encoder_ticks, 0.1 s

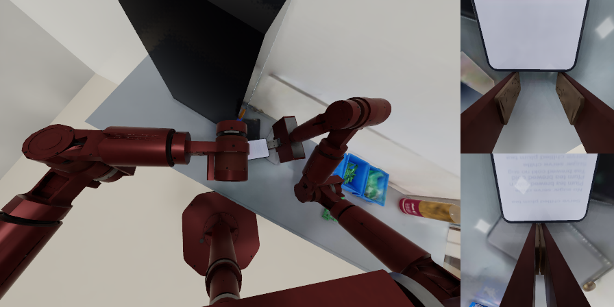R joints 163 -95 -90 -106 2 139 -89, 493 -243 26, -1 10 -100, 100 5 -1, 0. L joints -23 115 2 -71 -73 85 -10, 480 -66 23, 1 -8 -100, -100 -7 0, 38. Base. Head -8 80. Camera 396 -11 531, 17 -11 -98, -10 -99 9
3907,966,1029,846,2068,3635,1031,0,1781,3356,2076,1239,1213,3013,1930,38,0,0,2048,1958,2957

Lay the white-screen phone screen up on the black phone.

3906,970,1033,844,2074,3636,1029,0,1781,3351,2076,1230,1215,3010,1923,36,0,0,2048,1957,2957
